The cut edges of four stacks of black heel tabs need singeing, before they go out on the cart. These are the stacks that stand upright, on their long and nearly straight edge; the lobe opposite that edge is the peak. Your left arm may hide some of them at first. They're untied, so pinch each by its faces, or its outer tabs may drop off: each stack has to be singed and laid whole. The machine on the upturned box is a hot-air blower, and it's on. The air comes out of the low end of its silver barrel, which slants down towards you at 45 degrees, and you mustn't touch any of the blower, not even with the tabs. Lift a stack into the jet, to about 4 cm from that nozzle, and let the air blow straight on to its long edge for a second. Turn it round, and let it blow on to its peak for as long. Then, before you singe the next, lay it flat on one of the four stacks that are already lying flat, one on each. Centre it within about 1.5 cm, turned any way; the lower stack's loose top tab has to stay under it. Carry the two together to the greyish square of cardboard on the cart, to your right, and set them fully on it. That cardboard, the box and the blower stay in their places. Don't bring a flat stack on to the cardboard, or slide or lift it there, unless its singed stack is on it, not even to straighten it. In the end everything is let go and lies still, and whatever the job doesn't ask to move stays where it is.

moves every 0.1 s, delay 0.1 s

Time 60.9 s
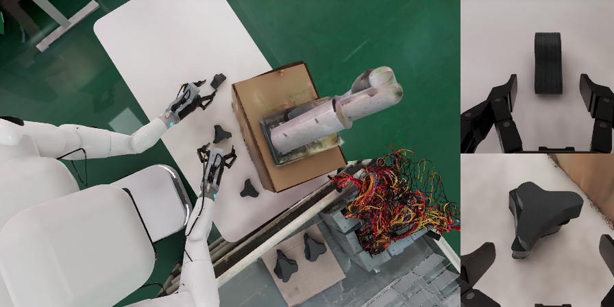C585 R491794284517561577598499479096e475695161 L480796348559546566575500433062e377711272

R497514522 L514506514
R498511515 L509505508e515498514
R498508511 L506502506e510498513
R497504506500500500460 L501500506500499500460
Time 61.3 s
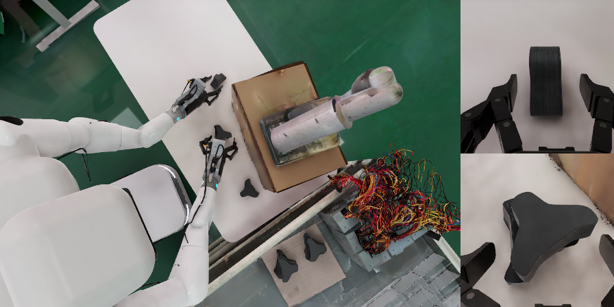C585 R491799291516561578598499480096e468700168 L484798351560546566574500433062e384711277

R497501502500500500460 L499499504500499500460
R498501500500500501460 L500500501500500500460
R499500501500500501460 L500500500500500500469
R500500500500500500460 L500500500500500500472
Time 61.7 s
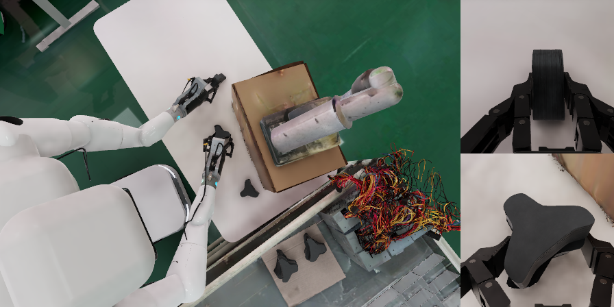C585 R491799292516561577598500480063e466701169 L484797352559546566574500433027e385710278

R499500500500500500460 L500500500500500500473
R499500500500500500460 L500500500500500500474
hold
hold
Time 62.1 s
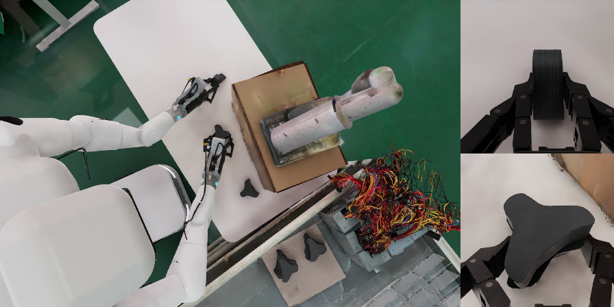C585 R490799292516561577598500480063e467700170 L484797352559546566574500433026e384710278

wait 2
R500498501 L500498500
R501496501 L499496500
R503491500 L499488500
R504489499e517489499 L499482500501501501490
R504480499e526480500 L504462499510507502490
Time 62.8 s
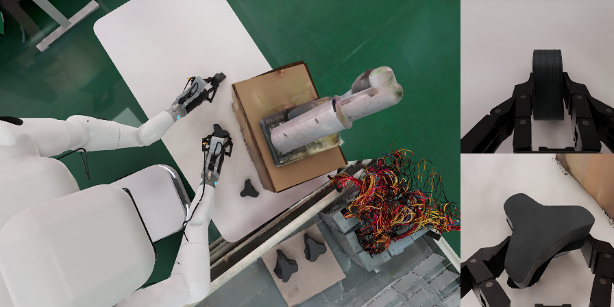C585 R489796292515561578598499481063e473696170 L485792352560546566574502432026e380710279

R503473498 L506447498519513504490e475493520
R513457490500497499490 L508438497525516505490e476490525
R520446482500493499490 L509436496528517505490
R533452459500490498490 L511436491530517504490
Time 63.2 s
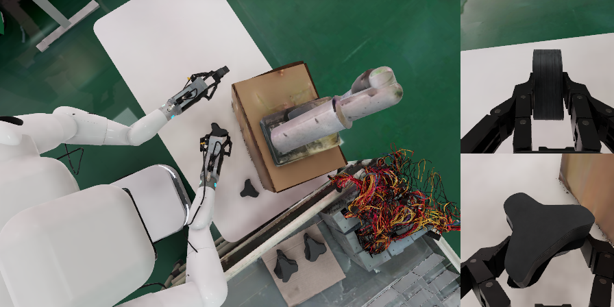C585 R490780290510561579599501486062e485684163 L489768351572528564557530423026e372707286

R535464441500488499490 L511436489531517503490
R535473427499490499490 L511436484532517502490
R532471425499492499490 L511437482532517502490
R527470426499494500490 L513440476531516501490
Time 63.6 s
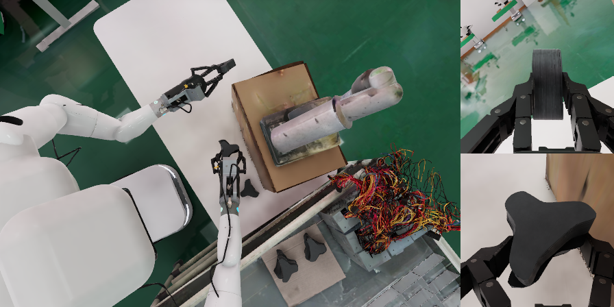C585 R501766265497560580600500504062e491670141 L494741344585504552537565434026e366702294

R526467428499496500490 L513441473531516500490
R529461432 L516445464530517499490
R530458434 L517448462529517498490e498489517
R536456438500505499490 L519453455528517497490e501491513
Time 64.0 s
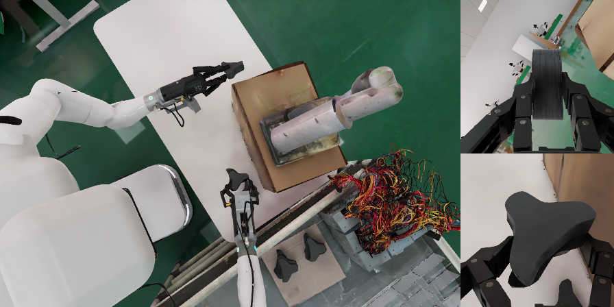C585 R509751238493561579600500509062e486659123 L501718330595485528525588460026e365697303

R539455441500508499490 L518459452527516498490
R548455448500511499490 L518461448526517497490
R555456453500514499490 L518462447526517496490
R561460458500517499490 L517465446527516494490e514493513
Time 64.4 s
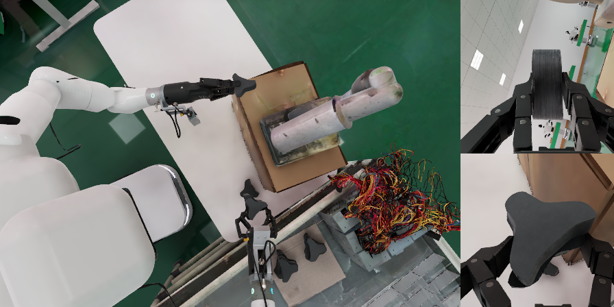C585 R527733217504561579600500494062e481648112 L509702309597476497523597490026e368693310

R564464460500519499490 L515466444527516493490e515495510
R568473459500520499490 L514470443527516493490
R569480457500521499490 L512469443527515492490
R567489453500523499490e493500494 L510470443528515491490
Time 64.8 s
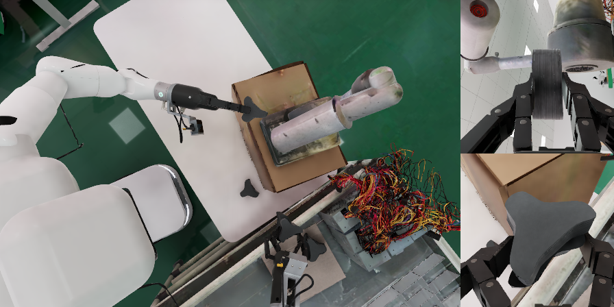C585 R553722201526561575594501466062e478643108 L514689286590474465535591521026e376689316

R564495450499523498490e493502494 L508472443528515490490e525491510
R558504442499523499490 L506476453524512490490e522495505
R554505438500523499490 L505481460520509490490
R547513434500523500490 L502487473513507494490
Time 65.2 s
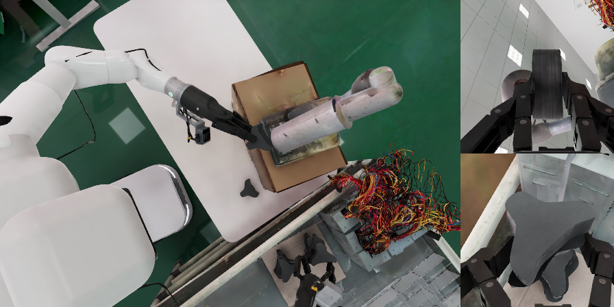C585 R577722179549561562578500438062e476643106 L517679266579479442552574543026e385685320

R540519432500522500490 L501491482508504496490
R525540450499515500490 L500498492504502498490e503504496
R514556469499508500490 L500500497e500508494
R502555492501503501490 L499501498
